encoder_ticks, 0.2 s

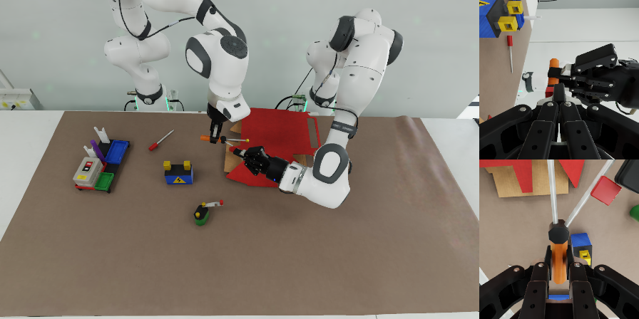R joints 17 2 22 -111 -9 107 -41, 438 -95 179, -1 -17 -99, 99 -12 1, 18. L joints -7 36 -16 -95 -74 86 39, 502 -17 186, -50 -87 0, -1 0 100, 1. Camera 1059 -56 891, -60 5 -80, 3 100 4
2242,2074,2293,789,1950,3261,1583,18,1964,2455,1864,971,1208,3023,2497,1

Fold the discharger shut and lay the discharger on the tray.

2242,2071,2294,805,1983,3253,1648,0,1957,2453,1860,971,1212,3017,2486,1
